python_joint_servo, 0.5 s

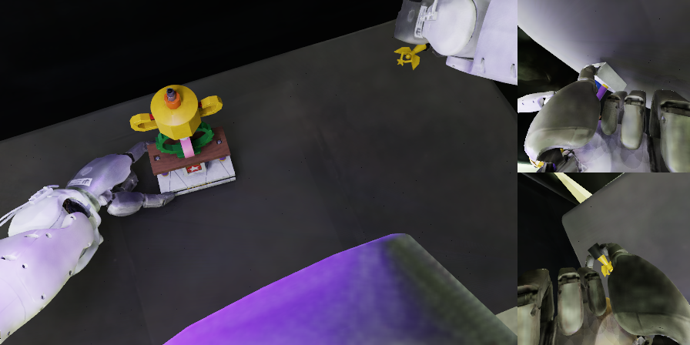R joints 111 -36 -70 62 -106 -3 -1, 577 -456 97, 13 -55 -83, -96 -29 4, 21, tips -29 -81 198, -24 -107 195, -14 -76 99, 6 -79 90, 22 -88 79. L joints 81 -27 -40 56 -49 -17 22, 533 79 20, -6 -64 -77, 100 -10 1, 70, tips -54 58 199, -52 142 199, -18 73 100, 1 74 93, 22 80 85. Camera 187 29 789, 35 -14 -93, -37 -93 0
right.servo_j([1.939, -0.636, -1.227, 1.088, -1.856, -0.058, -0.017])
right.gripper.move(0.021)
right.move_thumb(-0.029, -0.081, 0.198)
right.move_index(-0.024, -0.107, 0.195)
right.move_middle(-0.014, -0.076, 0.099)
right.move_ring(0.006, -0.079, 0.090)
right.move_little(0.022, -0.088, 0.079)
left.servo_j([1.415, -0.479, -0.692, 0.985, -0.858, -0.290, 0.382])
left.gripper.move(0.070)
left.move_thumb(-0.054, 0.058, 0.199)
left.move_index(-0.052, 0.142, 0.199)
left.move_middle(-0.018, 0.073, 0.100)
left.move_ring(0.001, 0.074, 0.093)
left.move_little(0.022, 0.080, 0.085)

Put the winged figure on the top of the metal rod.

right.servo_j([1.923, -0.675, -0.958, 1.180, -1.583, -0.019, -0.020])
right.gripper.move(0.000)
left.gripper.move(0.027)
